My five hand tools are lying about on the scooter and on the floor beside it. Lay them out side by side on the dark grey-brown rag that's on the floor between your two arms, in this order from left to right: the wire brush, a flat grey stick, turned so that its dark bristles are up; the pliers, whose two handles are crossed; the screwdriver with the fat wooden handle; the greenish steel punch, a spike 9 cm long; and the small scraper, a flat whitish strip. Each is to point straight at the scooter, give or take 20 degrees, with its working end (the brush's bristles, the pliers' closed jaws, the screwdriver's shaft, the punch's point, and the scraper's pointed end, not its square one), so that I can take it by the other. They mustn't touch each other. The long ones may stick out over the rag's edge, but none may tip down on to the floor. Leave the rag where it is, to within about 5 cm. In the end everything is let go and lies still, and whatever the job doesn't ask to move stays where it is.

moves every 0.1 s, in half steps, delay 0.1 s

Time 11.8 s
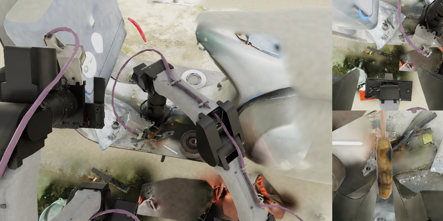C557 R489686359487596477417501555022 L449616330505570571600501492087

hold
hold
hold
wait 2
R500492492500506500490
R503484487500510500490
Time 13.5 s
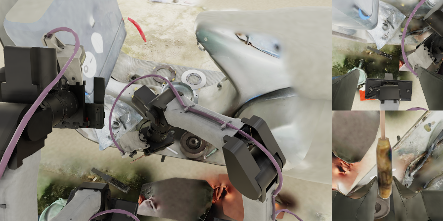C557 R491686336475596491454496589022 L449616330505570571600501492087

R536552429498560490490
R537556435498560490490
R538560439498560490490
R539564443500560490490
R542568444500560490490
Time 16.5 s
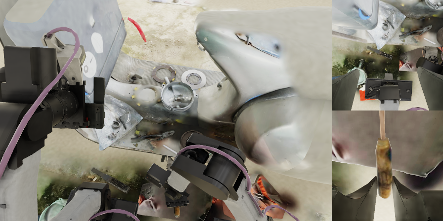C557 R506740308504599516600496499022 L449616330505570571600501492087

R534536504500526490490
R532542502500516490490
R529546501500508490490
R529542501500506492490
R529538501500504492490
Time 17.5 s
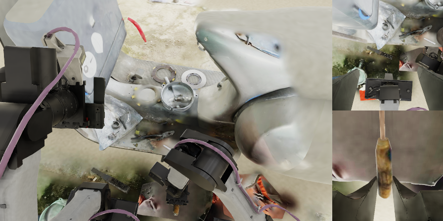C557 R507747310506599516599496489022 L449616330505570571600501492087

R530522495500502490490
R530522495500502490490
R530520495500502490490
R530520495500502490490
R526516496500502492490
R518510499502500493490
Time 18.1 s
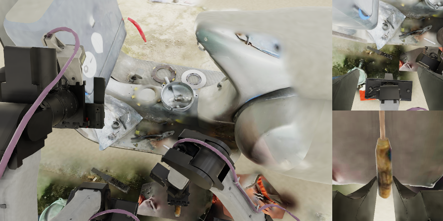C557 R509749309508599514599494488022 L449616330505570571600501492087

R515504500
R512502499
R510502498
R509502496
R507502496
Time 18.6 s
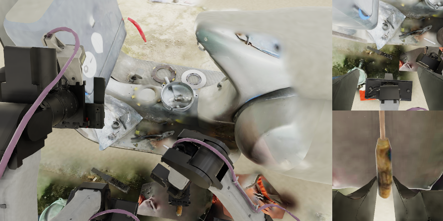C557 R511750309510598516599492488022 L449616330505570571600501492087

R503500497
hold
hold
hold
R500500498500500500518
R500500498500500500518
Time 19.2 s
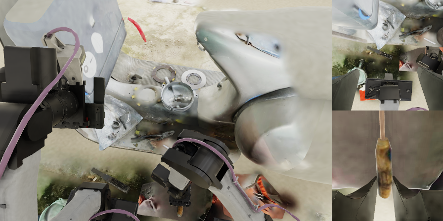C557 R511750309510598516599492488023 L449616330505570571600501492087

R500500498500500500515
hold
hold
hold
hold
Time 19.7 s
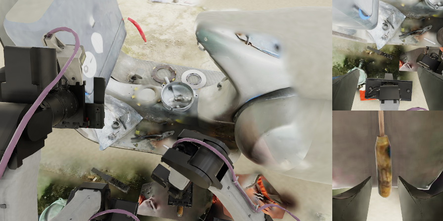C557 R511750309510598515599491488039 L449616330505570571600501492087

R500478498
R497456495
R491446496499498502500
R476442504502496508500
R477460498498486509500
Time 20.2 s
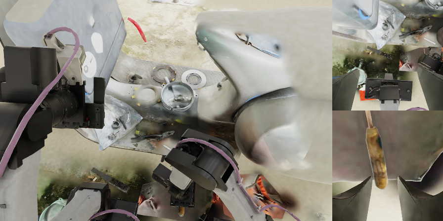C557 R512744308512598514599489488039 L449616330505570571600501492087

R482474484491476506500
R485486473483464504500
R483488465479456505500
R477484467479450505500
R473480468479446505500
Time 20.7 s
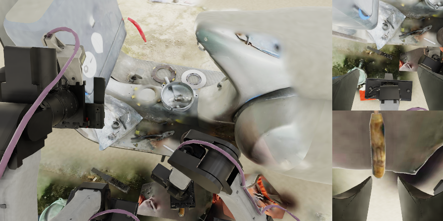C557 R514743303513599507599487506039 L449616330505570571600501492087

R467468475481444505500
R460458481483442506500
R454444491488440509500
R445430502493440514500
R440420515494440516500
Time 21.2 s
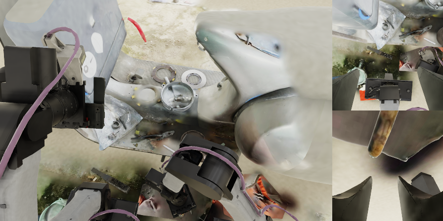C557 R513735298517599500589485544039 L449616330505570571600501492087

R441416521496440516500
R442412531496440516500
R444408539496440516500
R443406551496440516500
R445404559496438516500
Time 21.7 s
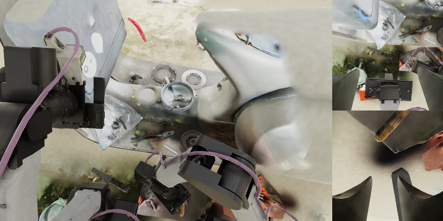C557 R508722302516599501571488570039 L449616330505570571600501492087

R448402571496438516500
R452400580496440516500
R453398590496440517500
R454398594496438516500
R455402602496436516500
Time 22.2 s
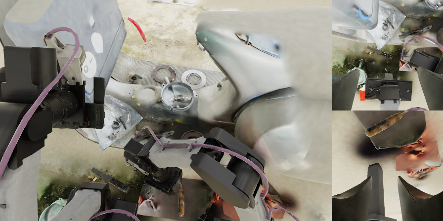C557 R503706316515599500543493590039 L449616330505570571600501492087

R456408606495436514500
R465428599494440510500
R473448591493444506500
R480462575493452504500
R478464578495454503500
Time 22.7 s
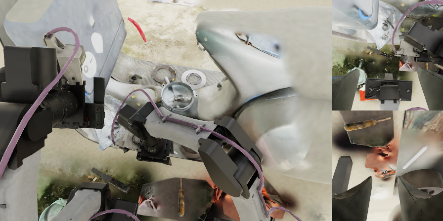C557 R498691335511599501513497599039 L449616330505570571600501492087

R478464578497456503500
R480466575497458503500
R485476553497468505500
R487484549499472504500
R490488544497474503500
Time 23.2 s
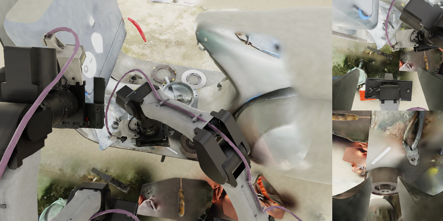C557 R496687347511599501492500600039 L449616330505570571600501492087

R490490544497478503500
R491490539499480502500
R491490531499484502500
R492494525499486502500
R493502520499490502500
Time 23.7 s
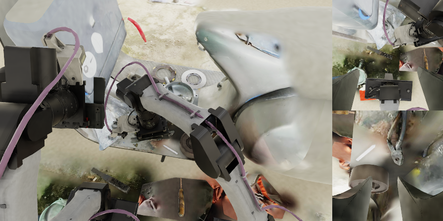C557 R495686353511599501481501598039 L449616330505570571600501492087

R494506518499492502500
R494508518499492502500
R494506518499492504500
R494500516501494504500
R493496514501496504500
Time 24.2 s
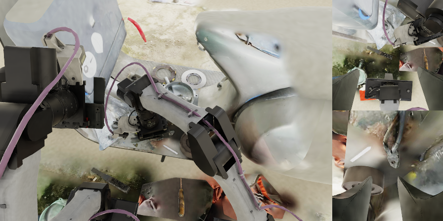C557 R496688354513599500477503597039 L449616330505570571600501492087

R490496511
R490496511501498506500
R490496509501498506500
R492496508
R492494508
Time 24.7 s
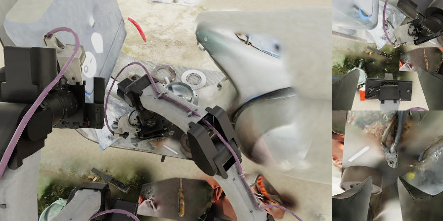C557 R495688355512599501476502597039 L449616330505570571600501492087

R495496505
R497498503
hold
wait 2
R498518500
R499536502498502500500
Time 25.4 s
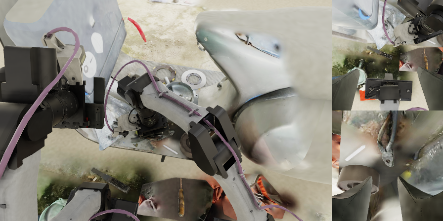C557 R494688357511599503476500597039 L449616330505570571600501492087

R506556499
R514570490491502496500
R519566485490502494500
R516554483490502494500
R515534484493500496500
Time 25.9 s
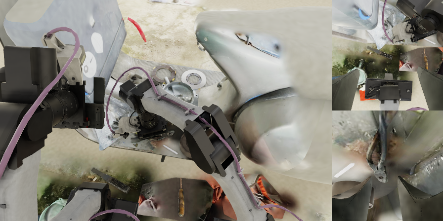C557 R494697359510599504477499597039 L449616330505570571600501492087

R511520485493500498500
R511514485493500498500
R509512487495500497500
R509512487495500497500
R511512485495500497500
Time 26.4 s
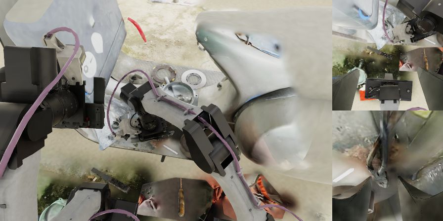C557 R495699358510599503477500597039 L449616330505570571600501492087

R507508488
R506504490496500499461
R506504490496500499461
R504504491496500499479
R504504491496502499479
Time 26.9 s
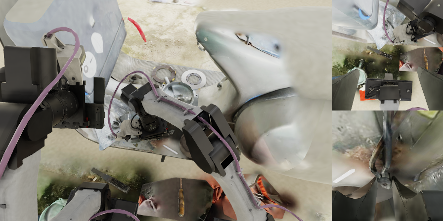C557 R495699358510599503477500597022 L449616330505570571600501492087

R504504491496502499479
R503490489
R501474489
R500446485
R494418493
R484420510512500505490
R475430525517500512490
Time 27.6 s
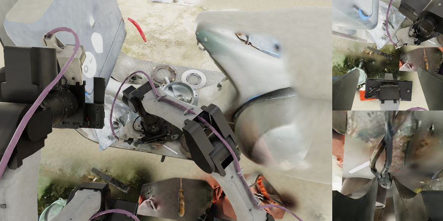C557 R498696353515599494477510597022 L449616330505570571600501492087

R479442524517502510490
R481446521517502510490
R479446522517500510490
R481446523517500510490
R484450520517500508490
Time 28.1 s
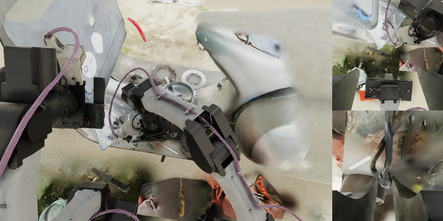C557 R497693355512599496477506597022 L449616330505570571600501492087

R489460513512500505490
R496478507509500502490
hold
R502506500
R503506497
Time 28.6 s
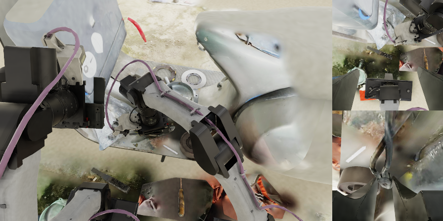C557 R495688356509600501478501597022 L449616330505570571600501492087

R503506497
R503508497
R503508497
R503508495
R501506498
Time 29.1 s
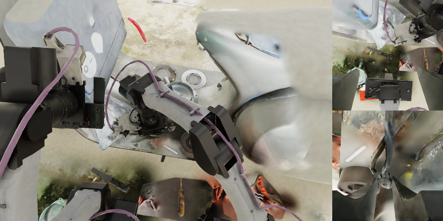C557 R496688356510599501477501597022 L449616330505570571600501492087

R501504498
hold
hold
hold
hold
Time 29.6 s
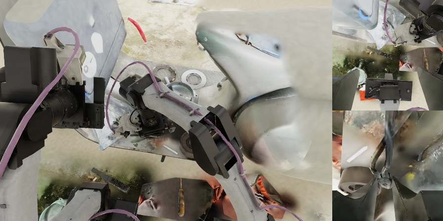C557 R496689355511599500477502597022 L449616330505570571600501492087

R500490490500496500490
R501480479500492500490
R504476451501480504490
R506474433503470505490
R506478449503474503490
R506492449503472503490
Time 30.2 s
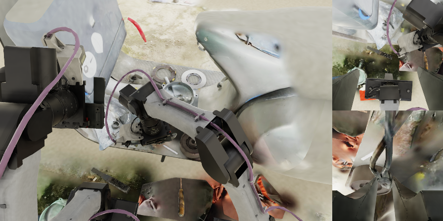C557 R497686345510600502467501594022 L449616330505570571600501492087

R513510443501468504490
R521512435498466500490
R518514434500462502490
R517522436501458506490
R519522444499464502490
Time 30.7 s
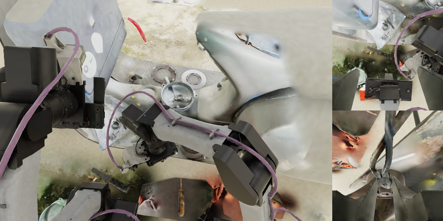C557 R500689333505600507449497586022 L449616330505570571600501492087

R520534448498462500490
R516546451499458502490
R517542454498462499490
R514550457496460499490
R507558463497460503490
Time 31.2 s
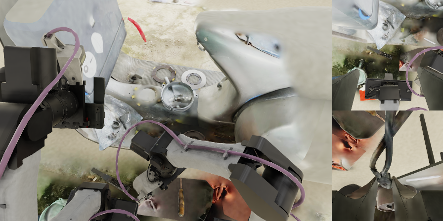C557 R504697323502600509431495572022 L449616330505570571600501492087

R510556465496464499490
R507564463493460498490
R496570468494458500490
R499566469493462498490
R499578469490460494490
